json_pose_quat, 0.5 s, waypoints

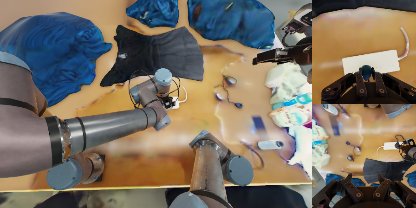R 377 -421 438, 50 -1 -86, 1 100 0, 88. L 376 -54 52, 1 -1 -100, -11 -99 1, 35. Camera 77 -8 764, 38 -2 -92, -2 -100 1
{"right": {"position": [0.377, -0.421, 0.438], "rotation": [0.261, 0.003, 0.965, -0.003], "gripper": 0.088}, "left": {"position": [0.376, -0.054, 0.052], "rotation": [0.006, 0.998, -0.057, 0.005], "gripper": 0.035}}

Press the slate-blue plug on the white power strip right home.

{"left": {"position": [0.376, -0.053, 0.055], "rotation": [0.002, 0.998, -0.057, 0.002], "gripper": 0.000}}
